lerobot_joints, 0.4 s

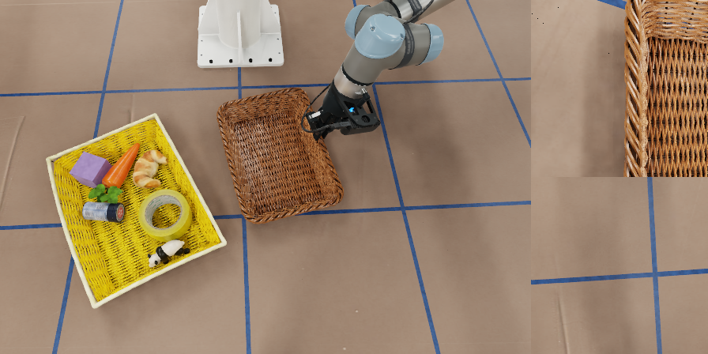R joints 87 -83 92 -96 137 7, 539 -760 213, -3 5 -100, -6 -100 -4, 87. L joints -33 -112 -101 -111 -114 -85, 416 193 65, 5 -21 -98, 24 -95 21, 16. Camera 872 2 803, -42 5 -90, 7 100 3
{"right_j1.pos": 87.4, "right_j2.pos": -83.3, "right_j3.pos": 91.5, "right_j4.pos": -96.4, "right_j5.pos": 136.7, "right_j6.pos": 7.0, "right_grip.pos": 99, "left_j1.pos": -33.5, "left_j2.pos": -111.9, "left_j3.pos": -101.2, "left_j4.pos": -111.4, "left_j5.pos": -113.6, "left_j6.pos": -85.5, "left_grip.pos": 18}

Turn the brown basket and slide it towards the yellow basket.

{"right_j1.pos": 87.4, "right_j2.pos": -83.3, "right_j3.pos": 91.5, "right_j4.pos": -96.4, "right_j5.pos": 136.7, "right_j6.pos": 7.0, "right_grip.pos": 100, "left_j1.pos": -30.8, "left_j2.pos": -113.7, "left_j3.pos": -102.1, "left_j4.pos": -109.1, "left_j5.pos": -109.2, "left_j6.pos": -98.6, "left_grip.pos": 0}
